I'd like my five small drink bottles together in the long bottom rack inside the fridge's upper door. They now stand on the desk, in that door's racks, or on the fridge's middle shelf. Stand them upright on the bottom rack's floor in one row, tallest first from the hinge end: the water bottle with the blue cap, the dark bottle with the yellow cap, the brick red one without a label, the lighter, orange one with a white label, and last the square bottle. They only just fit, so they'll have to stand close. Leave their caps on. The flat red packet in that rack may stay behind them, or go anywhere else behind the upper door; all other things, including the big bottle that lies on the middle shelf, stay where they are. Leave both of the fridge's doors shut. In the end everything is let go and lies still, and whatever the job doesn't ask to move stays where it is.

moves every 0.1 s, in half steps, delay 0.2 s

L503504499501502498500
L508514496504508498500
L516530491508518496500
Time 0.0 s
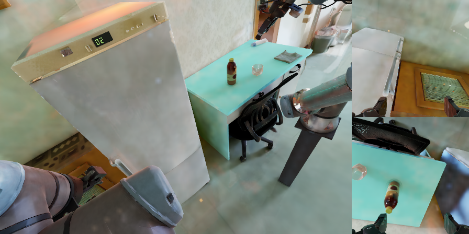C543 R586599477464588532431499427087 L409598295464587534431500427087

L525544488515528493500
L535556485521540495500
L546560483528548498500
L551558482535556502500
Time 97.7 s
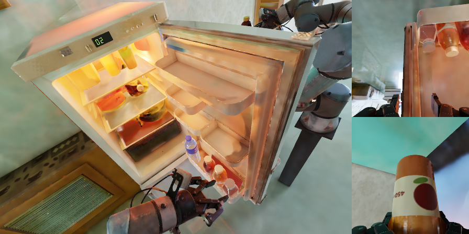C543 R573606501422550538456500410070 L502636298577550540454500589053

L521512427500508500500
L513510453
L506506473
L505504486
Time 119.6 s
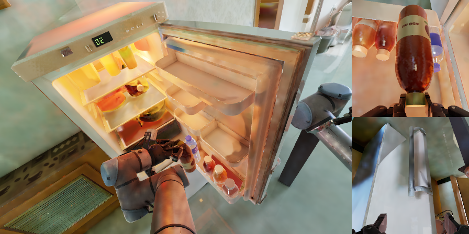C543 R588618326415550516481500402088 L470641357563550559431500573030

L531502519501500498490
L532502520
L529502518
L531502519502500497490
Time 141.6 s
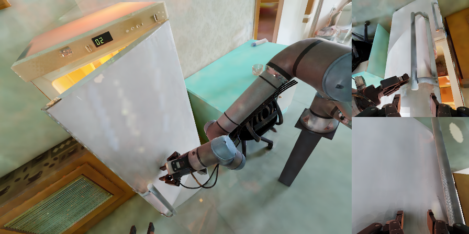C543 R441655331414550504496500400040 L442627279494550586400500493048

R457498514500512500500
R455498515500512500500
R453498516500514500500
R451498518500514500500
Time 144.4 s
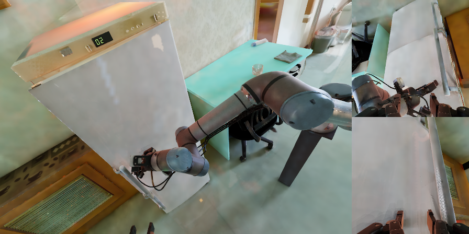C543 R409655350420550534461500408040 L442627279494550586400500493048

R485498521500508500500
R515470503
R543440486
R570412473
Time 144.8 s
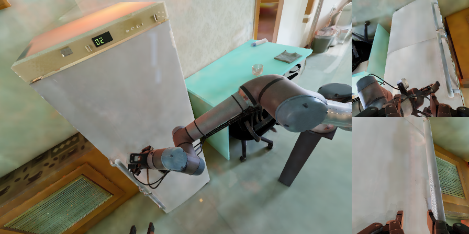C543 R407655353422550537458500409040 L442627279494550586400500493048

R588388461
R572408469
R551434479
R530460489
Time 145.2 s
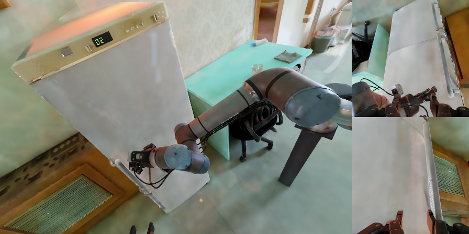C543 R413647350422550537457500410040 L442627279494550586400500493048

R515476496
R508486498
R504490501
R502492501
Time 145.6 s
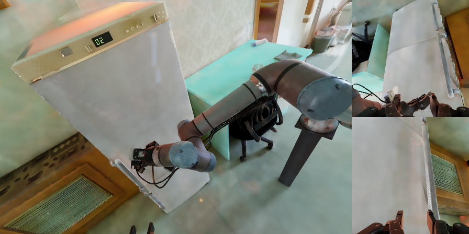C543 R418642348422550537457500410040 L442627279494550586400500493048

R501494503
hold
hold
hold
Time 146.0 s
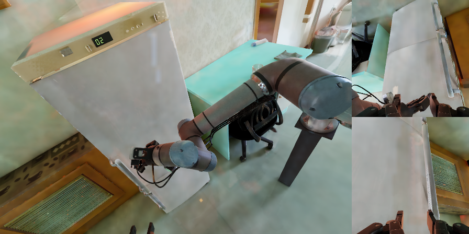C543 R419640348422550537457500410040 L442627279494550586400500493048

hold
hold
hold
hold
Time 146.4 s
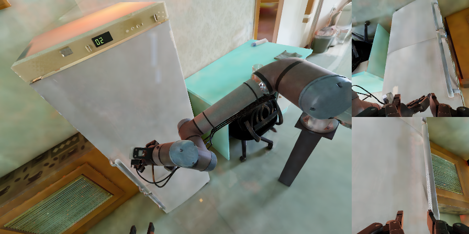C543 R419640348422550538457500410040 L442627279494550586400500493048

hold
hold
hold
hold
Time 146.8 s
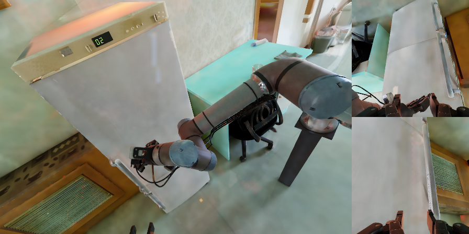C543 R418640348422550538457500410040 L442627279494550586400500493048

hold
hold
hold
hold
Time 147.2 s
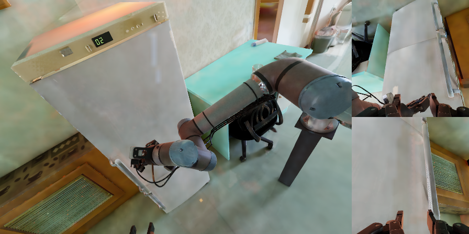C543 R418640348422550537457500410040 L442627279494550586400500493048

done
